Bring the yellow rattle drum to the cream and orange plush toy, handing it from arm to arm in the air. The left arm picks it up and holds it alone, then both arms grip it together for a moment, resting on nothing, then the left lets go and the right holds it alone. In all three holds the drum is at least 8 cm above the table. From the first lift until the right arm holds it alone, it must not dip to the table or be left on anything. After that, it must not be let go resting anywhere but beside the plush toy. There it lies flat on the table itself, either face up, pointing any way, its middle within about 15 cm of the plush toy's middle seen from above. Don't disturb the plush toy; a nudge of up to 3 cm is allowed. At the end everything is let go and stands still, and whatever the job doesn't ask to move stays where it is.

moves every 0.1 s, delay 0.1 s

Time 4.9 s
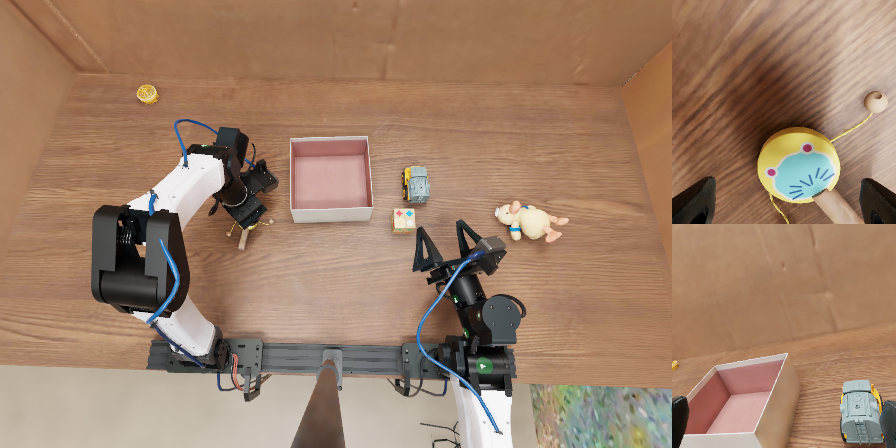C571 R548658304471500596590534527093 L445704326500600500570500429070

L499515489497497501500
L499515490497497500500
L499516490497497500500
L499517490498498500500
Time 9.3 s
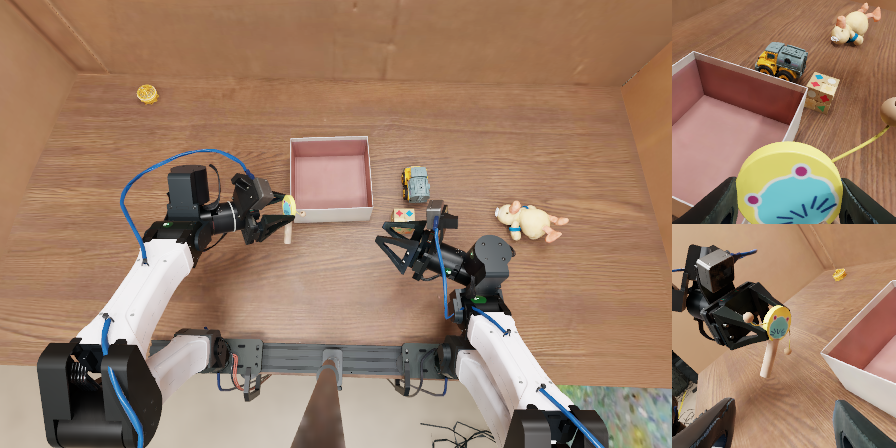C571 R519660301409506540536558573048 L478666316588536531536490407048

R479488494498481504500 L530468475504518479490
R485490495498486503500 L521477478499514485490
R486491496498487503500 L516482479495513488490
R486491496499487503500 L515484483497512490490
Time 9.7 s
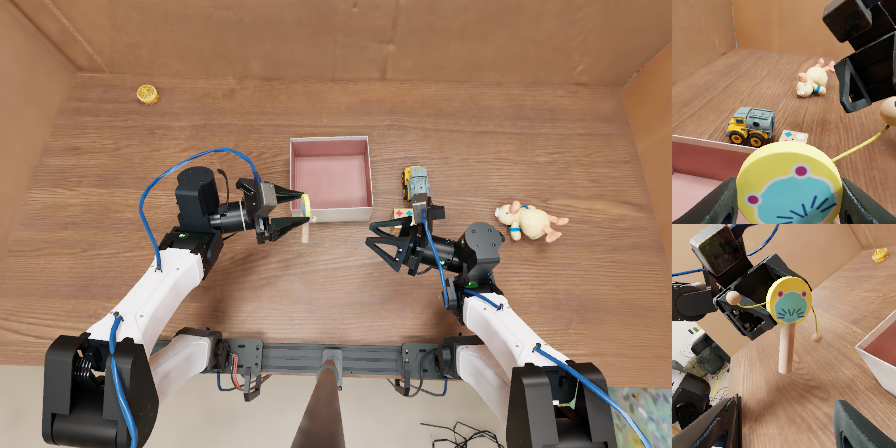C571 R514659300403504525522561576048 L486657312597516521522497402048

R486492497498488503500 L515485484499511491490
R489493497498490502500 L511493486495509494490
R490493498498492501500 L509496488494508496490
R490492499499493501500 L508496491496507496490
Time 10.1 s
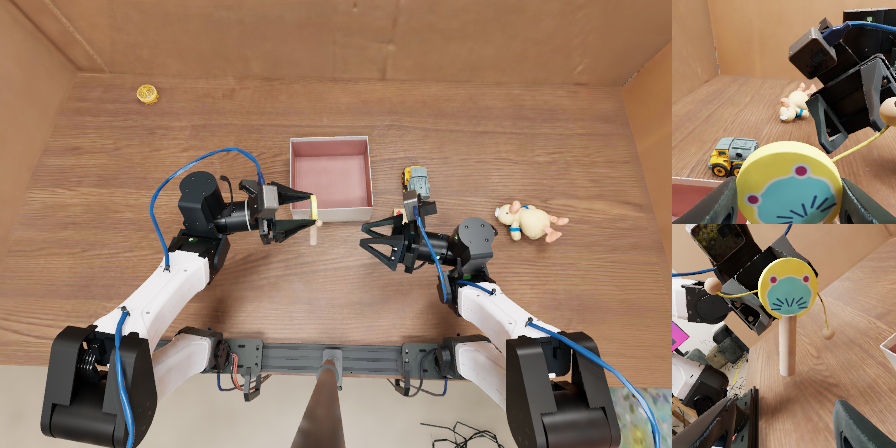C571 R511659299401502516514563576048 L490652310599507514514499401048

R490492499500493501500 L508495491498506496490
R491494499499493501500 L507497491497506497490
R491493500500493502500 L507497492497506498490
R491493500500493502500 L507496492498506498490
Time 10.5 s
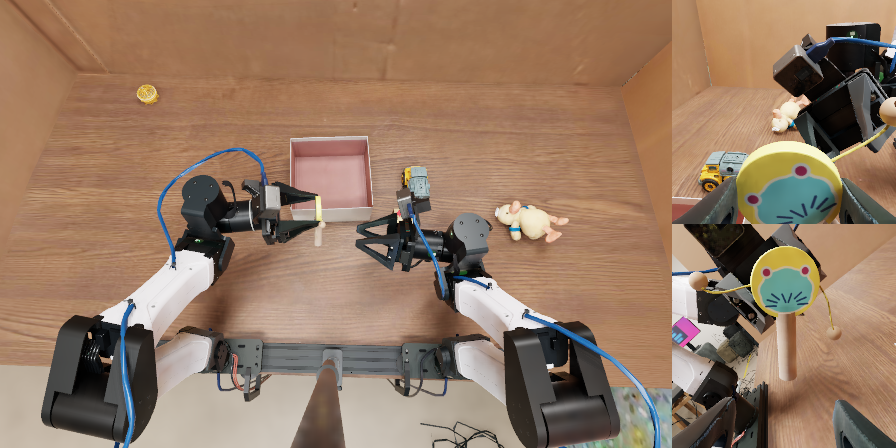C571 R509659298401502511509564576048 L493650308599503510510499401048

R493494500499495501500 L505497493498505498490
R495494500499496501500 L503499494498504499490
R496493500501497501500 L502502495497503500490
R496494501 L502501496498503500490
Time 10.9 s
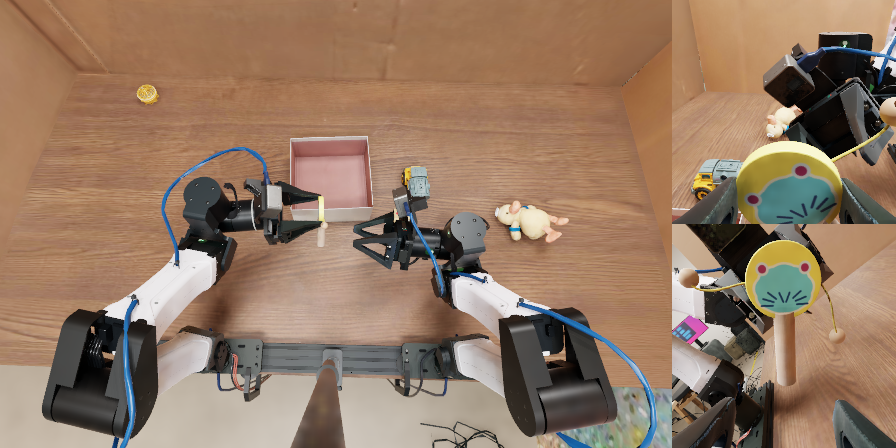C571 R508658298400501508506565576048 L494649308600501508508499400048

R496494501 L502501496499503500490
R497494501 L501501496499503500490
R498495501 L501501496
R499498500 L501500497
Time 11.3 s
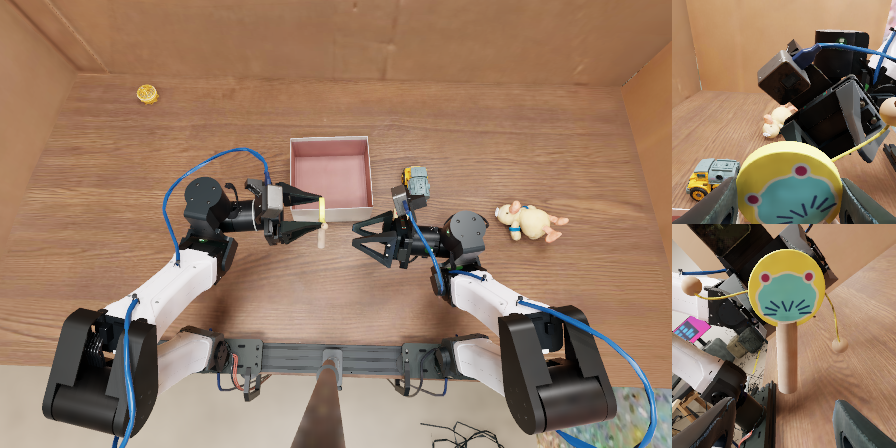C571 R507657298400500506505565576048 L494649307600501507507498400048

hold
hold
hold
hold
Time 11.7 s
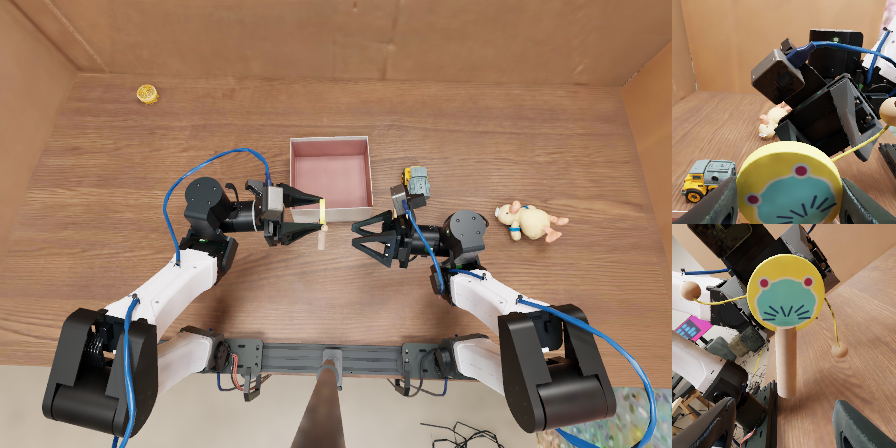C571 R507657298400500505504565576048 L494649306600501505505498400048

R488503498
R478505497501500500500
R481506499
R484504505501505500500
R484503507502506500500
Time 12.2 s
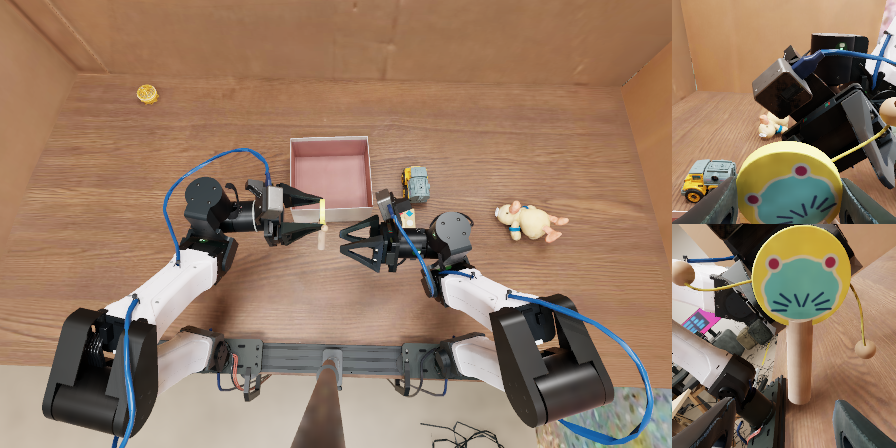C571 R501658295400500500500565576048 L494649306600501505505498400048

R484503507502505500500
R487502508503505500500
R490501507503505500500
R494501506503505500500
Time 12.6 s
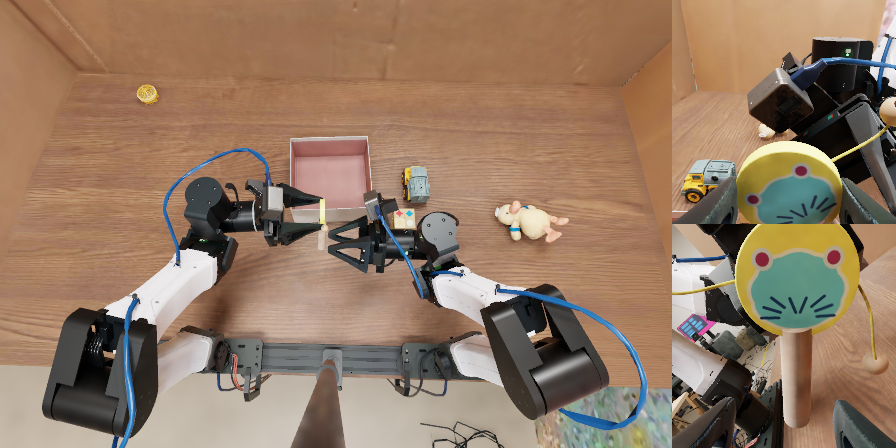C571 R496659295400500501501566575048 L494649306600501505505498400048

R494500506503505500500
R493500507503504500500
R492500506503504500500
R492501506502504499500
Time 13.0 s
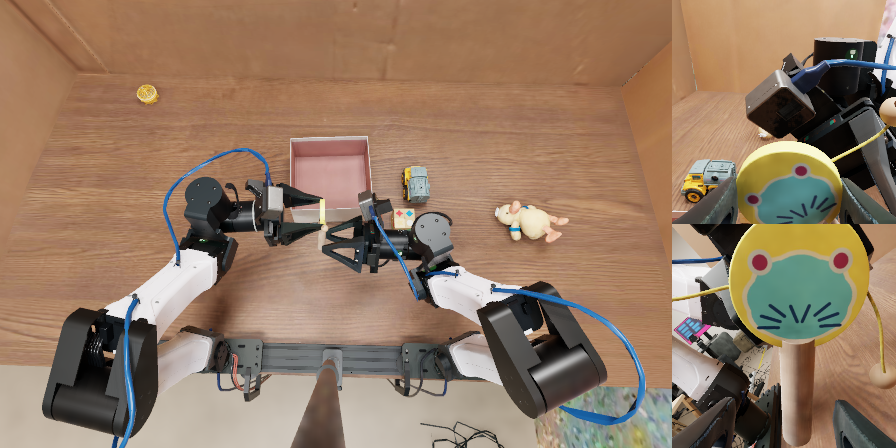C571 R493659296400500502502565576048 L494649306600501505505498400048

R495501506502503500500
R498501506502503500500
R500502506502503499500
R500501504502503499500
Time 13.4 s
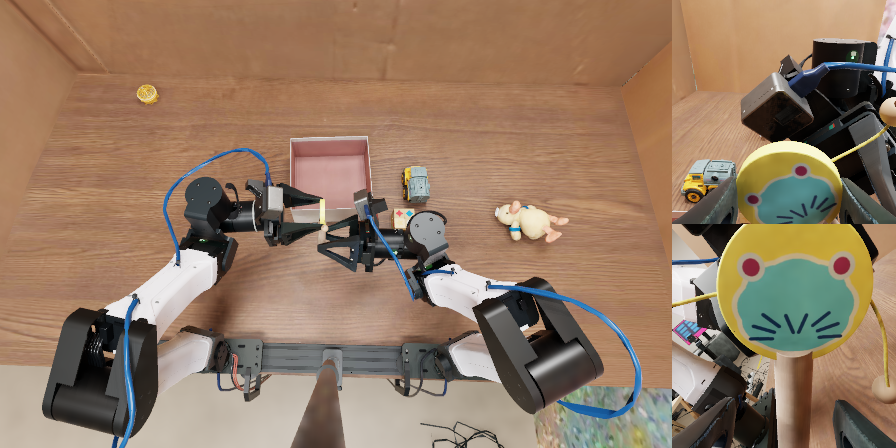C571 R491659296400500502502565576048 L494649306600501505505498400048

R500500504502503500500
R501499504502503500500
R501500503
hold
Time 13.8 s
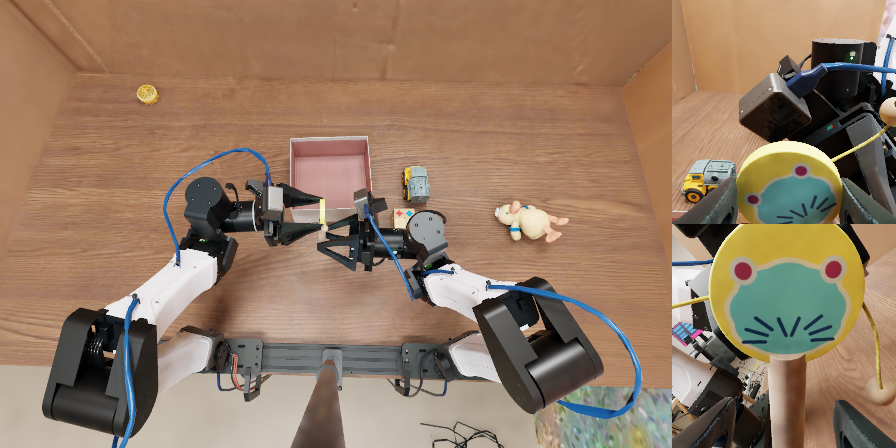C571 R491660297400501504503564577048 L494649306600501505505498400048

hold
hold
hold
hold
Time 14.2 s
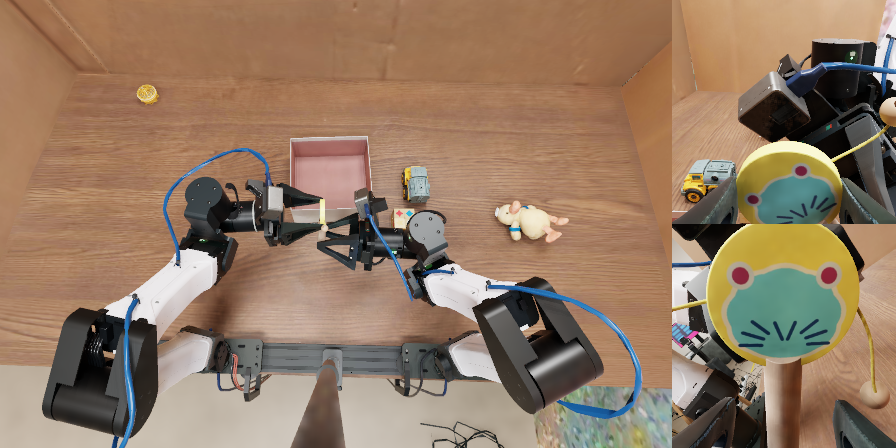C571 R491660298400501505504563577048 L494649306600501505505498400048

R501500499500500500460
R501500499500500500460
R500500499500500500475
R501500499500500500487
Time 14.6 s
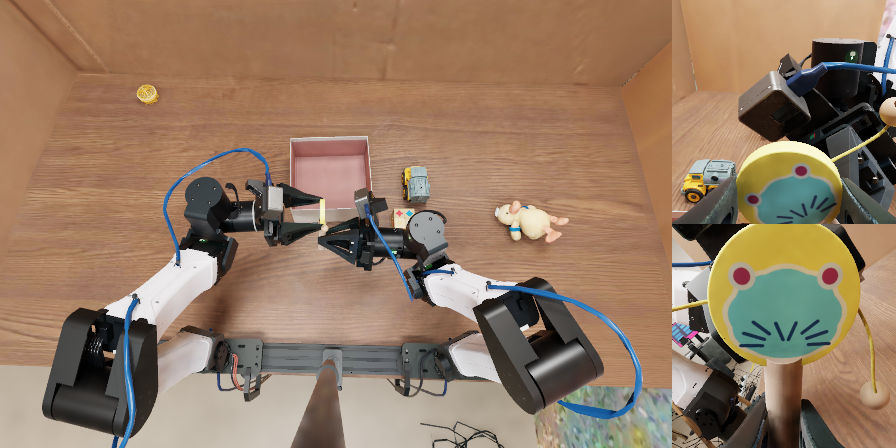C571 R491660298400501505504563578015 L494649306600501505505498400048

R501500499500500500487
R500500499500500500487
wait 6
L499500501500500500522
L499500501500500500522
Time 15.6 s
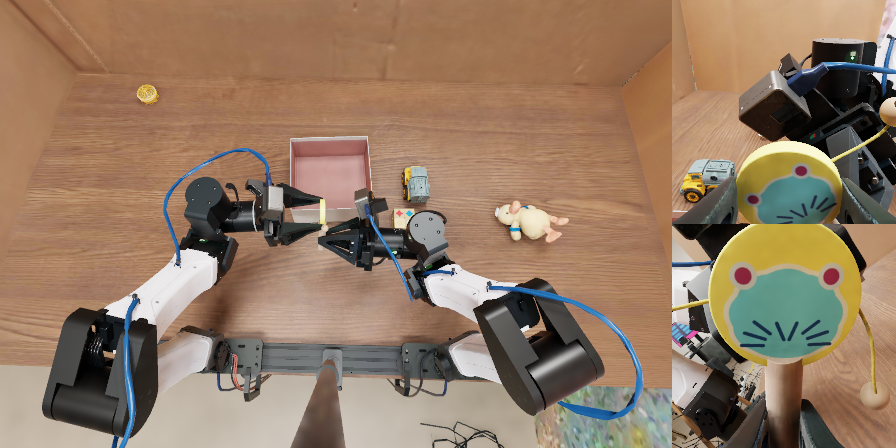C571 R491660297400501505504563578015 L494649306600501505505497400049

L499500501500500500518
hold
R500502500
R500502500
R515503501500503499490 L489500500501498500500
R530503502501505498490 L479499499501496500500
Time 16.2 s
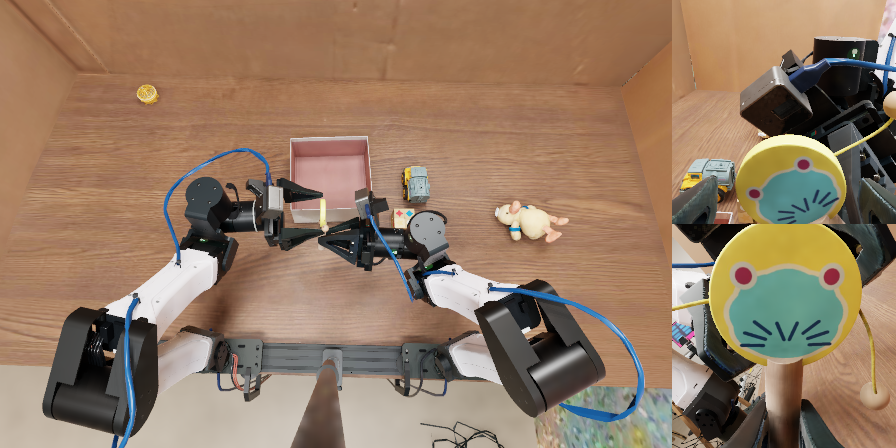C571 R492659297400501505505563578015 L494649306600501505505497400068

R529501502502505498490 L480499498501496500500
R531499505506506497490 L482498495501494500500
R534503507507507495490 L482499495501491500500
R539503509510509494490 L480499497501488500500
